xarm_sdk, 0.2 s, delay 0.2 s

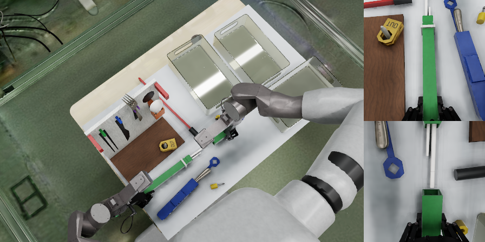R 274 -294 19, 0 10 -100, 100 -6 0, 30. L 289 29 19, -4 -64 -76, -100 5 1, 23. Camera 109 34 1206, 23 -20 -95, -64 -77 0
right.set_servo_cartesian([273.6, -293.9, 18.9, -179.9, -5.7, 86.5])
right.set_gripper_position(362)
left.set_servo_cartesian([289.1, 29.0, 18.8, 179.2, -40.2, -92.2])
left.set_gripper_position(277)

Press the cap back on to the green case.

right.set_servo_cartesian([275.2, -251.2, 18.7, -179.7, -6.2, 86.9])
right.set_gripper_position(3)
left.set_servo_cartesian([288.9, 28.7, 18.8, 179.1, -40.3, -92.2])
left.set_gripper_position(0)
